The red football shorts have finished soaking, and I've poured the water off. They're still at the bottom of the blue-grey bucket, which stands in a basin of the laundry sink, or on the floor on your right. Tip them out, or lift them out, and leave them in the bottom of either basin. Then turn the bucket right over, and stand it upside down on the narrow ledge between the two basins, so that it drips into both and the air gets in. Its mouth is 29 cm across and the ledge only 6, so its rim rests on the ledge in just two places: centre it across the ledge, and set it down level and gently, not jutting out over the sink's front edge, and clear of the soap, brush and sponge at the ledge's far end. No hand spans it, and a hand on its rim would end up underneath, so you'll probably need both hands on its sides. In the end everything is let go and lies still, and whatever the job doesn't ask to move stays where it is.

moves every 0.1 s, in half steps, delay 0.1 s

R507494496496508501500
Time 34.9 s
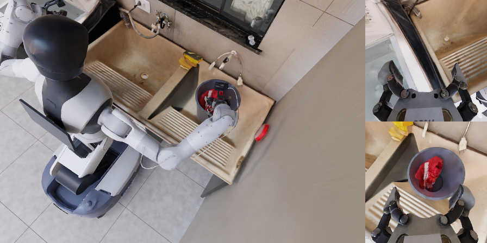C563 R575737407505558581600500494127e512733317 L358729518567559545555502416126e282738436

R513486490491516505500
R522480485487524504500
R532492478480532505500
R530500485483532508500
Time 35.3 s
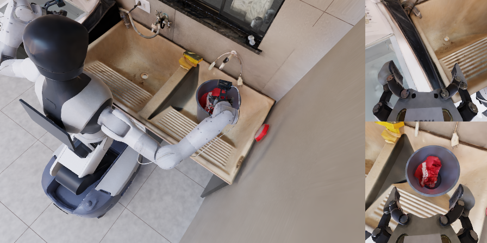C563 R578733405514563576598502480127e510722314 L358729518567559545555502416126e282738436

R530502485484530507500
R530510485484530507500
R533514485486532508500
R533522485486532508485
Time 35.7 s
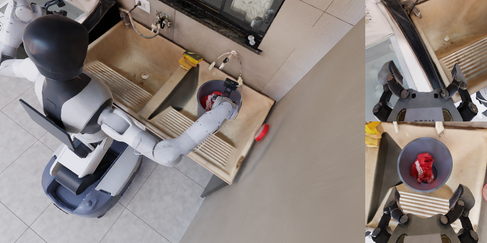C563 R585734402527572564590505457127e509711314 L358729518567559545555502416126e282738436

R534528487484532510485
R534534489486532511477
R534540489488532511484
R534548489488530511477
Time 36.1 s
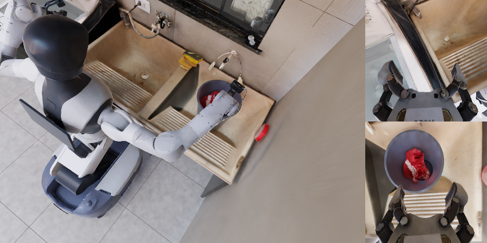C563 R592739399535580550577506436103e510703319 L358729518567559545555502416126e282738436

R536552491487530512484
R523532495491518508492
R518530496494516506485
R518532496496520507486
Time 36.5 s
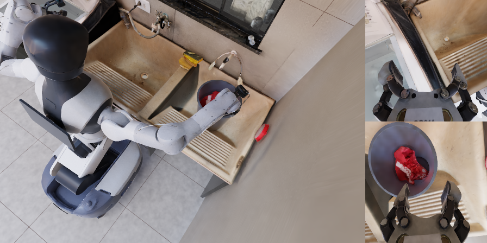C563 R597747397536585538564507424081e511700327 L358729518567559545555502416126e282738436

R518534496494518506492
R514524497496512504500
R510518499497510503500
R510518499497510503500
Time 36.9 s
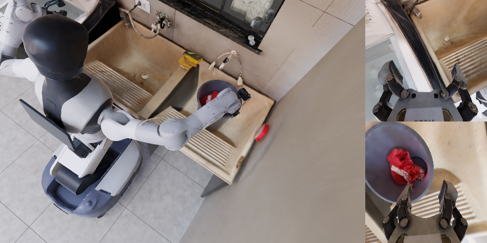C563 R600753397537587532555507417071e513700331 L358729518567559545555502416126e282738436

R507516499497508503500
R509514497497506503500
R508512500499506501500
R507514499499508501500
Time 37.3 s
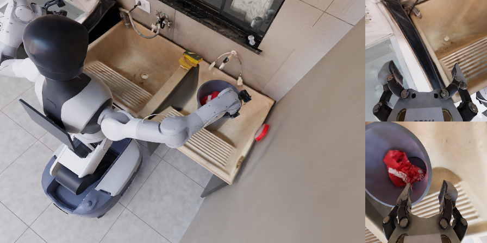C563 R602756396537589528550507414071e514700334 L358729518567559545555502416126e282738436

R507512499499506501500
R504506499
hold
hold
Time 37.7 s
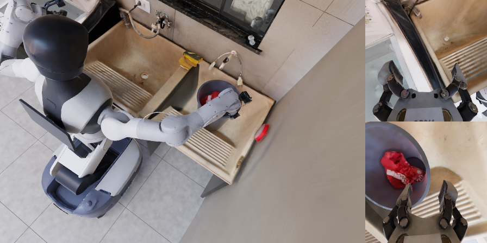C563 R603758396537589526547507412071e514700336 L358729518567559545555502416126e282738436

hold
R507530502501500504487
R511554500504500507487
R511564495503502509492
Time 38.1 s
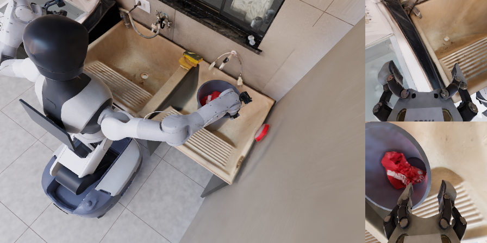C563 R604761397535589528547509412062e515701337 L358729518567559545555502416126e282738436

R507542496
R508532503501500501493
R510528507500500500493
R508530503
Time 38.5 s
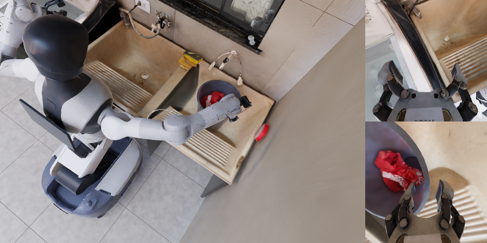C563 R606770397533590529546511412053e517705339 L358729518567559545555502416126e282738436

R507522504
R506518503
R506516503
R504514504
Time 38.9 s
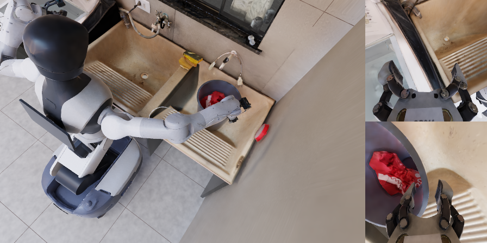C563 R607774397533590528546511412051e518707342 L358729518567559545555502416126e282738436

R504514504
R506514503
R504510502
R500504500500500500460
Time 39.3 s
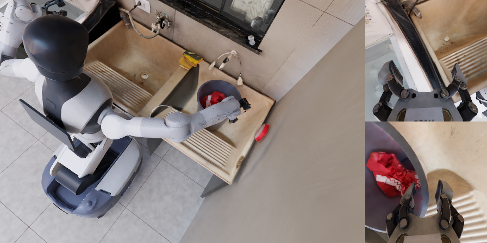C563 R608777398533590528546511412051e518708344 L358729518567559545555502416126e282738436

R499500501500500500460
R500498500500500500463
R501498499500500500482
R501500499500500500491
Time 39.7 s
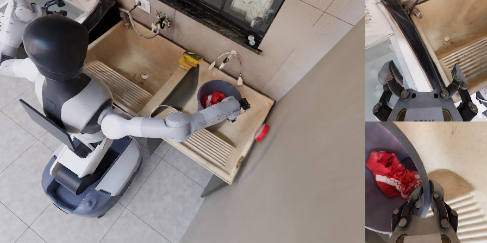C563 R608777398533590528546511412010e518708344 L358729518567559545555502416126e282738436

R501500499500500500491
R501500499500500500491
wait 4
R504472490504504499491 L511498503504502504500
R509444480507508499491 L524496505508502506500
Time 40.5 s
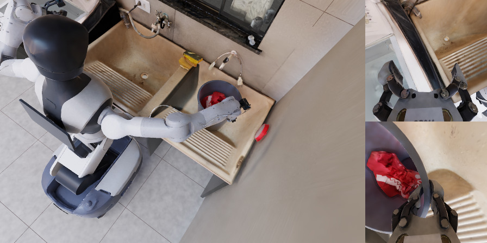C563 R608776398533590529546511412010e518708343 L358729518567559545555502416126e282738437

R512444483509508497492 L527496502507502504500
R507440485510506499493 L527496502508504506500
R506430477510508499493 L531494503510504507500
R509422472511510497493 L535494502510504507500
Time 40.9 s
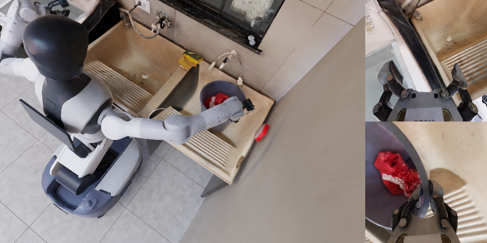C563 R609767392534589529541514410008e517706339 L363728519565559548553510416126e282736439

R506446486510504496493 L523496500507502504500
R502450482509504497493 L527496502508504506500
R499444470509506497493 L537492504514506509500e507490524
R502434470510506496493 L542492501514506509500e508488526
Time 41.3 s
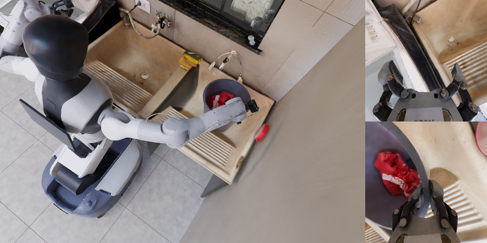C563 R610757386537588530536517408008e515704334 L369727520563558551551518416126e282733441

R496434470511504497493 L544492499514506509500
R492434466510504499493 L545492501515506510500
R492440472509504497493 L540494501514506509500
R482438478510498496493 L541496499517506509500
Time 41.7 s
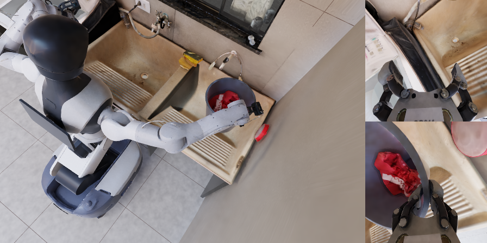C563 R610746378539586532532520408008e513702328 L377725521561557555547530417126e284729446

R469434480510496499493 L548494501518506510500
R472438485510496499493 L545498498515508510500
R465440501510492496493 L545498498518508510500
R450442509509488497493 L554498498522508512500
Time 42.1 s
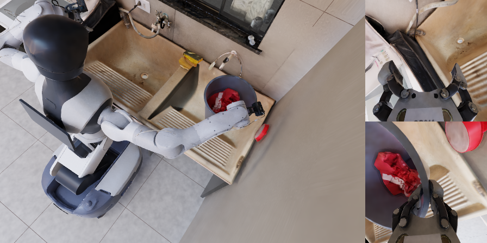C563 R604737373539585536534523409008e509701321 L385724522560553560541544420126e285723450

R460452513509490497493e479482476 L543500495515506510500
R461452518509492497493e478476480 L541502494515508510500
R453452517504490499493 L552496497522510512500
R464462518504492499493 L538502494514508509500
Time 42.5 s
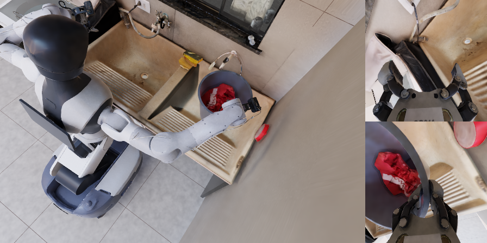C563 R596729375537583541540526412009e506699315 L394722522560547565534558426126e287717455

R466462522506494497493 L543502492517508509500
R454460527506492497493 L557498496528510512500
R444452534509490497492e472472482 L568502487532514516500
R446452536509492497492e471466484 L567504486531514515500
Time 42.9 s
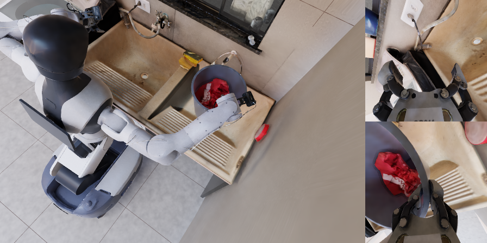C563 R587723380535582545544528415009e503698313 L405720521560540569526572436126e291709460

R449458527506494497492 L564504483531516515500
R447462531506492500492 L563506481531516515500
R444462534506492500492 L561506480531516512500
R444460534506494497492e472472491 L560508479531518512500
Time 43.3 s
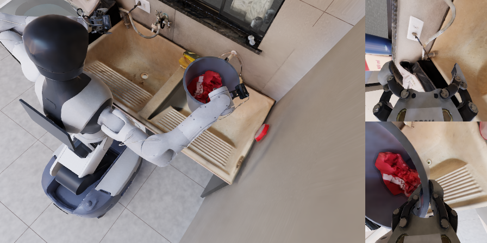C563 R577717386532581549547531417009e499693310 L417719519564528571513588454126e298700465

R443462533506494497492e469468491 L556510477529516513500
R444466526503494500492 L554510476531516512500
R444472526503494500492 L549510476531516512500
R441468528503494500492 L543514475527516510500
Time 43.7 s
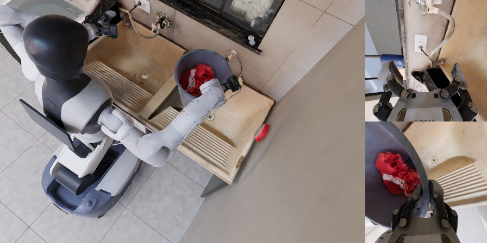C563 R566712391530581551550532419009e494689309 L429719515571516569501597476126e307694470

R440468527503494500492 L542510471528516509500
R439472526503494500492e469472494 L545512468529516511500
R439476523503494500492e465470495 L542514465531516512500
R442480517500494500492 L538512464532518511500
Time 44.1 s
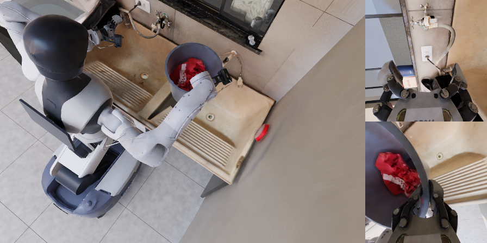C563 R554708397527581552552534421009e490685308 L438719508578505562494600500126e314690474

R442484517499494501492 L533512462531518509500
R437484519497494500492 L530514462531516509500
R437486519497494500492 L529516461532518508500
R436490517496492501492e467476501 L528516460531518506500
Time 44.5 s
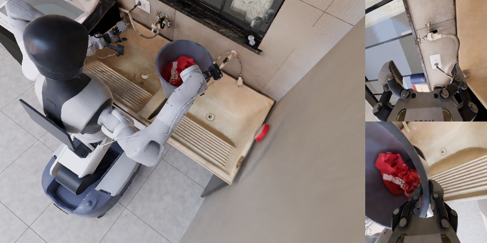C563 R543707400525583551554532422009e485681308 L445720500586495551490596526126e321687476

R436492514496492501492e465474501 L522516462527516508500
R443496510494494500492 L519514462527516508500
R465496506 L510510479515510505500
R465494506500496500492 L507512485511508503500
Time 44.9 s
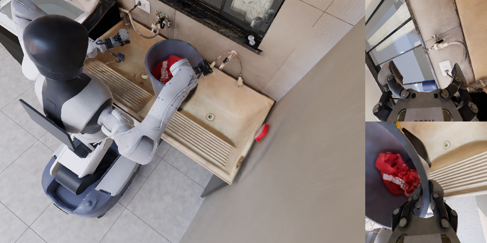C563 R532707402521585548556529423009e480677308 L449722492592490539491589546126e325686477

R465494506499496501492 L509508478517510503500
R463494508e470480504 L509510478515508505500
R473494507e470480504 L506508486508506503500
R480496500499498499492 L504506490507504502500
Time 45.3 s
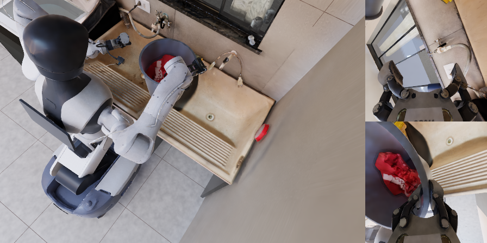C563 R525707403519586547558529423009e477675308 L451722488594488532492583555126e327686478

R482496501 L503506494506502503500
R480496502499498501492 L503506494504502502500
R483494502 L503504494
R486494503 L502504496501502501500
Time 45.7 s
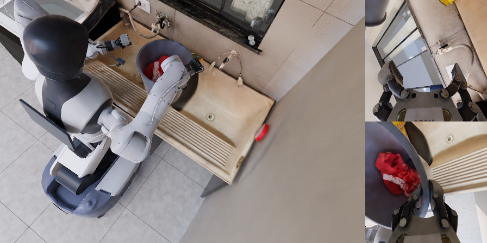C563 R522708403519587545558527423009e474674308 L452723486595487530493581558126e328686478

R487496504e479488504 L502504496504502502500
R484494504500496500492e474486505 L502502496
R489496500 L500504497503502500500
R493496501 L500504497
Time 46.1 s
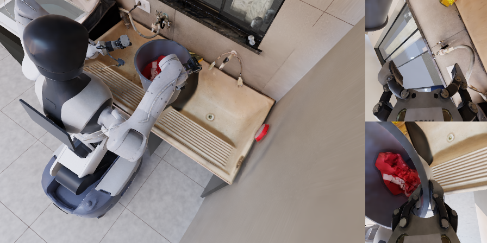C563 R520708404518588544559526423009e472672309 L452723485595487528493580560126e329685478

R496496501 L501504501
R497494503
R497494503
R497494503
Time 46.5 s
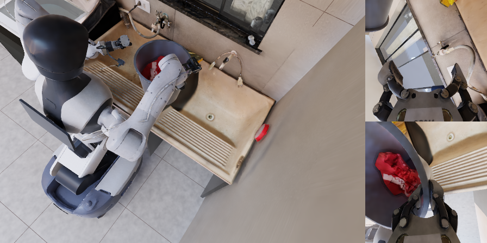C563 R520708404518588544559526423009e471672309 L452723485595486528494579560126e329686478

R499496501
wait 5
R500506500
R499512501497500497492
R497514500
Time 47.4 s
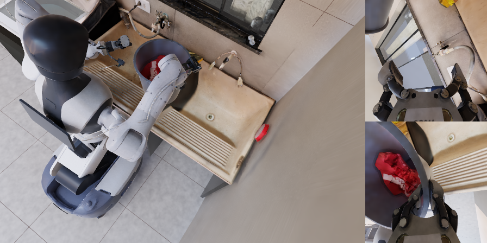C563 R519708404518587545559527424009e471672309 L452724485595487528494580560126e329686478

R499514499496500496492
R500516500496500496492
R500512500e483488508
R500512500496502498492e484488507
